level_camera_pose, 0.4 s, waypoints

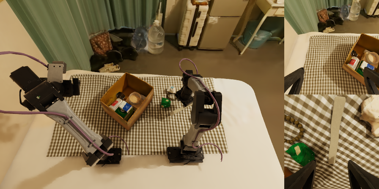R 237 839 493, -3 100 2, 53 4 -85, 49. L -328 494 399, -4 59 81, 100 6 1, 90. Camera 935, -2 83 56, 100 2 0
R559710373497600502553504415049 L418624350496559581600506501090

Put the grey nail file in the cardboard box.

R561713373500600500550500413049 L418623350495558581600507501090
